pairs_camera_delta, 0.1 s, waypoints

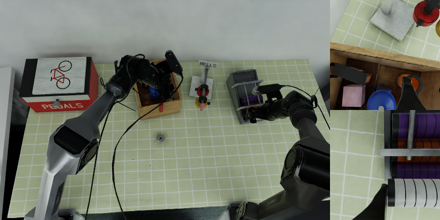R 348 18 915, -10 16 98, 98 -14 13, 84. L 18 -82 874, 45 17 88, 40 84 -36, 36. Camera 909, 4 -42 -91

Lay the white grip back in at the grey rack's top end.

R: position x=+4 y=-4 z=-7 rotation rx=+1.2 ry=+0.6 rz=-0.4 grip=-14 | L: position x=+0 y=+1 z=+0 rotation rx=-0.2 ry=+0.1 rz=-0.3 grip=-1
